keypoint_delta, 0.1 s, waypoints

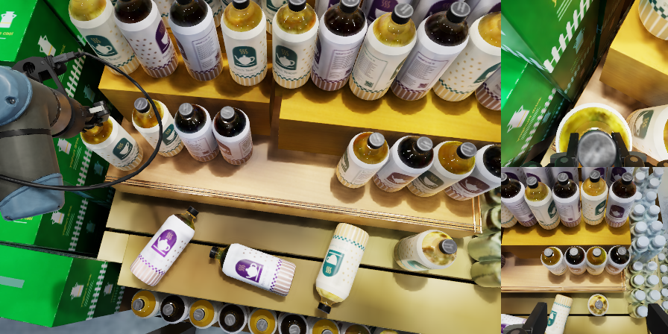R 331 249 60, 6 88 48, 99 2 -15, 88. L -378 630 316, -14 93 35, 93 0 37, 31. Camera 953, -6 95 32, 100 6 0

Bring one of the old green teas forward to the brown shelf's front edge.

L496508474471500489529499512
